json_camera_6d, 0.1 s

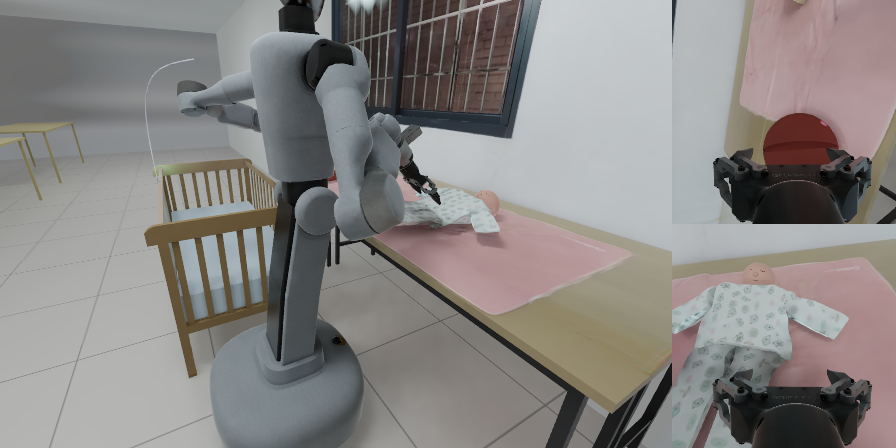R 306 -83 1007, 62 58 54, 35 41 -84, 101. L -164 -362 1646, 65 39 65, -41 90 -12, 101. Camera 451, 0 -93 -38
{"right": {"position": [0.306, -0.083, 1.007], "rotation": [0.706, -0.706, -0.056, 0.346, 0.412, -0.843], "gripper": 0.101}, "left": {"position": [-0.164, -0.362, 1.646], "rotation": [0.633, 0.187, -0.751, -0.414, 0.902, -0.124], "gripper": 0.101}}

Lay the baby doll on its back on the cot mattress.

{"right": {"position": [0.316, -0.074, 0.971], "rotation": [0.685, -0.728, -0.021, 0.393, 0.393, -0.831], "gripper": 0.102}, "left": {"position": [-0.164, -0.362, 1.646], "rotation": [0.633, 0.187, -0.751, -0.414, 0.902, -0.124], "gripper": 0.102}}
